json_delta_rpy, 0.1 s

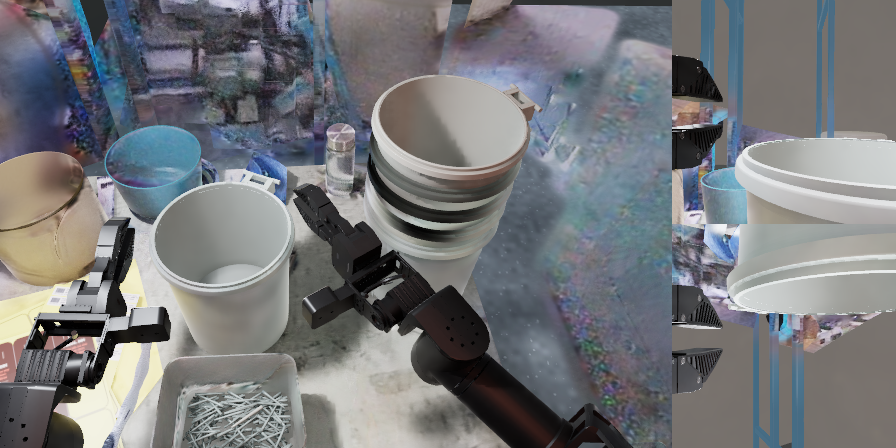R 656 18 303, 83 56 0, 0 -1 100, 19. L 586 304 302, 100 -1 1, 1 0 -100, 22. Camera 3 -5 975, 66 -3 -75, -2 -100 2

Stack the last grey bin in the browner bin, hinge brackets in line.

{"right": {"position": {"x": -2.3, "y": -4.4, "z": -9.5}, "rotation": {"roll": -0.3, "pitch": -0.3, "yaw": 0.3}, "grip": 0.29}, "left": {"position": {"x": -2.6, "y": -0.9, "z": -8.8}, "rotation": {"roll": 0.1, "pitch": 0.0, "yaw": -0.3}, "grip": 0.29}}
